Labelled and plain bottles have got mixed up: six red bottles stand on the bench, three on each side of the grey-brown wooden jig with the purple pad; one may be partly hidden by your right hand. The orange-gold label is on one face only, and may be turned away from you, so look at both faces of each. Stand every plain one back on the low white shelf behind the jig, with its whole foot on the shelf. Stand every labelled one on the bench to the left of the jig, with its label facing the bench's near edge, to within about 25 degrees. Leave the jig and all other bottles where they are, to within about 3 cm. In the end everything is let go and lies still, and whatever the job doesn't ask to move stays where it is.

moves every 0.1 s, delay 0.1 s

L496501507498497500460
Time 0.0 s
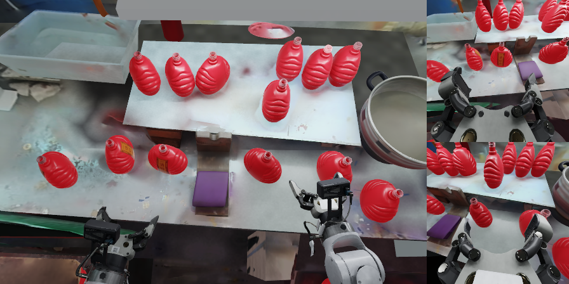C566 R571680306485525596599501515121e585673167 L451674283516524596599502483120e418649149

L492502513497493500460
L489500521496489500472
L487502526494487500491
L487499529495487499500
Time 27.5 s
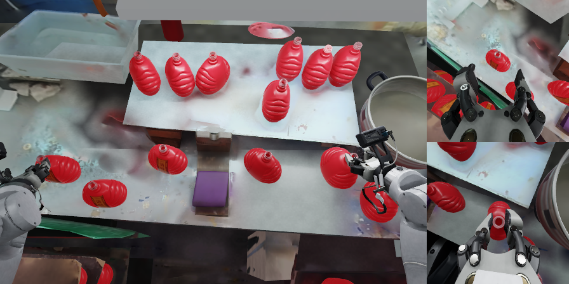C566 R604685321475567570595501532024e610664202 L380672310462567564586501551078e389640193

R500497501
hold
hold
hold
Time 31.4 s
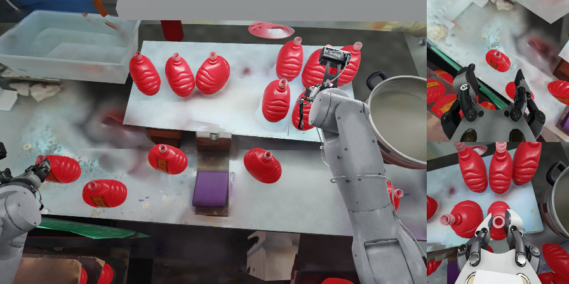C566 R582666364520567571596501472024e588643247 L380672310462567564586501551078e389640193

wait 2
R500500500500500499540
R500500500500500499540
R499501499499500500540
R500503498499500500529
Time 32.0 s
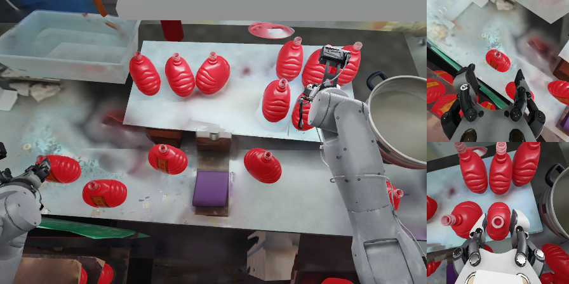C566 R582665365521567572596500472057e588643247 L380672310462567564586501551078e389640193

R500488498499500500516
R501474498499500500507
R512460490
R521459480
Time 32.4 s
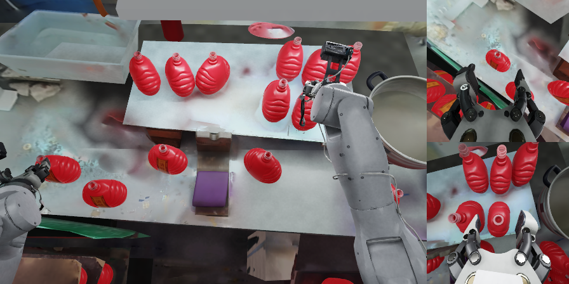C566 R582659363520568571596500473079e589641248 L380672310462567564586501551078e389640193

R518475486
R508492496
R501502499
R501502499
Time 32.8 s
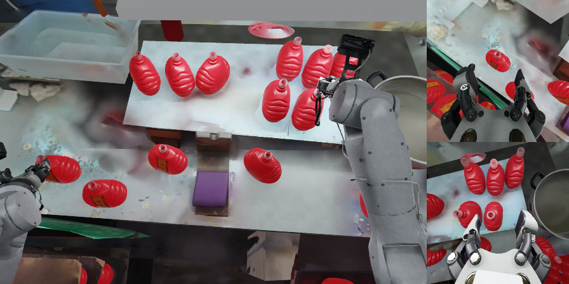C566 R587651359520567571596500472079e594640246 L380672310462567564586501551078e389640193

R501502499
R501502499
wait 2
R501504498500499501500e501504497
R501512494499497503500e502511492
R504523488498496505500e503520485
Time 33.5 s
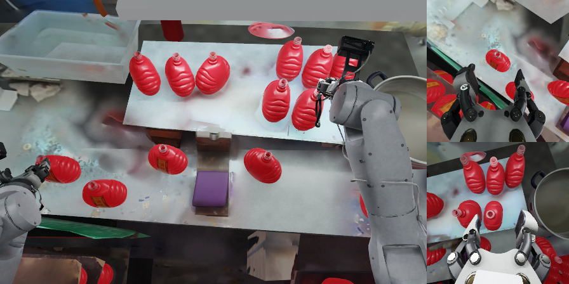C566 R587652358519568571596501474079e595642245 L380672310462567564586501551078e389640193

R509532481498496507500e504529477
R516539474498495509500e505536468
R526542466499496509500e506539460
R538542458500498508500e507539452
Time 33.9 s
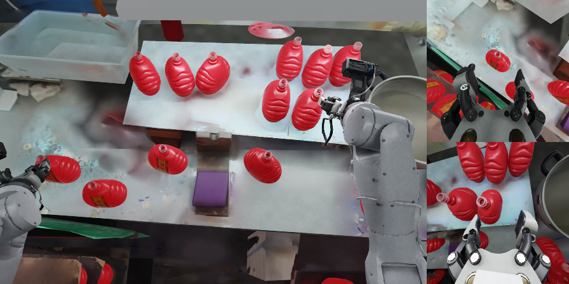C566 R591664350506570571598510481079e596653235 L380672310462567564586501551078e389640193

R548540451500499505500e508536445
R557535445501501502500e508531441
R562528440502503499500e508525438
R563521436502503496500e508519438
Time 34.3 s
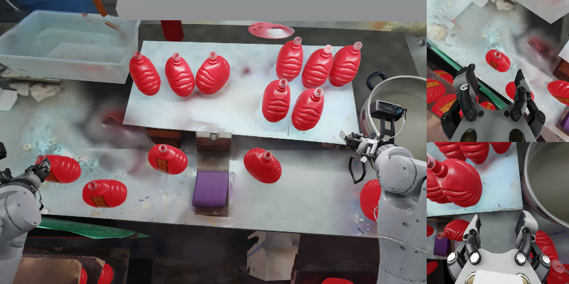C566 R609678329501569572597516483079e598666214 L380672310462567564586501551078e389640193

R560513437501502493500e508512441
R554506441500502491500e507506448
R543501450500502491500e506502456
R531498462500501493500e504499466
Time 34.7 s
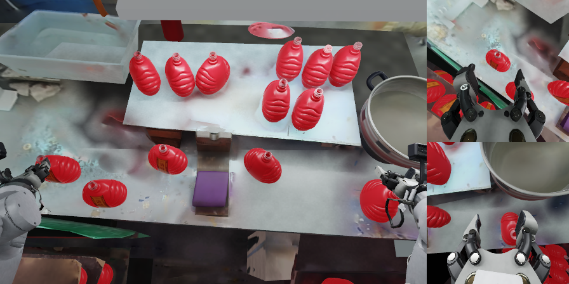C566 R631682305510568573598506482079e600671192 L380672310462567564586501551078e389640193

R518498477500500495500e502499480
R508498490e501499492
R502499497
hold
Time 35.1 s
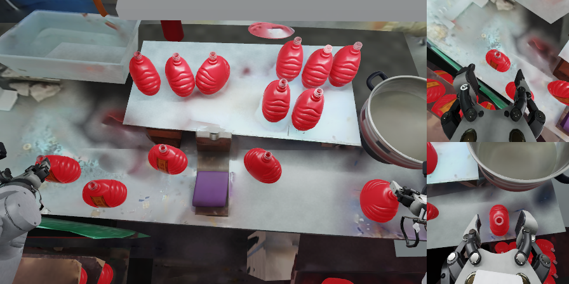C566 R637682296514567573598500481079e601671184 L380672310462567564586501551078e389640193

hold
hold
R500509501500500501476
R500518501500500501477
R499521499499501501485
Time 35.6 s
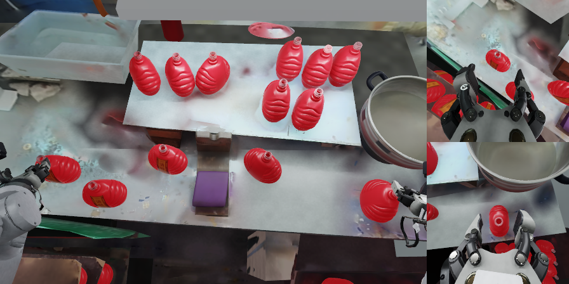C566 R637683297514566573598500481065e600671184 L380672310462567564586501551078e389640193

R499518498
R499514499
R499513499
R499510500
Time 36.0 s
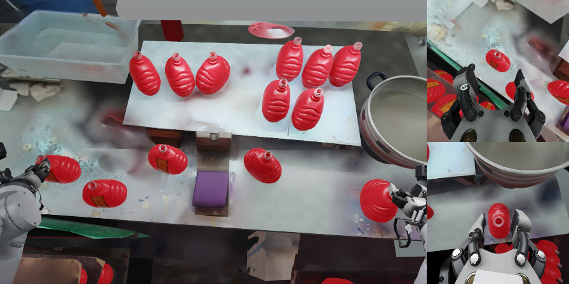C566 R637689296514567573598501480056e598672182 L380672310462567564586501551078e389640193

R499510500
R499509499
R499510499
R500508500
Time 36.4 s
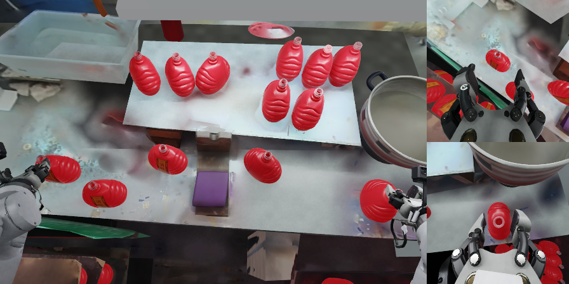C566 R637692296514567573598501480056e598672182 L380672310462567564586501551078e389640193

R499506500
R499503499
hold
hold
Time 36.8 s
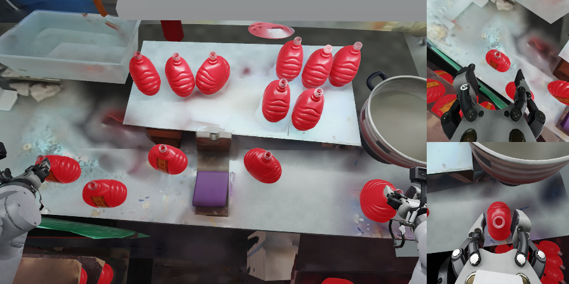C566 R637694296514567573598501480056e597672181 L380672310462567564586501551078e389640193

hold
hold
R500500500500499500460
R500500500500500500460
R501500500500500500460
